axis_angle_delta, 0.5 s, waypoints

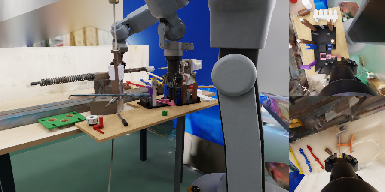R 670 -178 71, 23 -20 -95, 66 76 0, 28. L 238 41 52, -3 0 -100, -82 58 2, 18. Camera -71 926 307, 44 -86 -25, -89 -45 0

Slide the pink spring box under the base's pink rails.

right position: 0.0 0.0 0.0; rotation: 0.45 -0.72 -0.53 0.1; gripper: 2.7
left position: 0.9 -0.6 -0.4; rotation: 0.99 0.09 0.05 0.5; gripper: 1.3
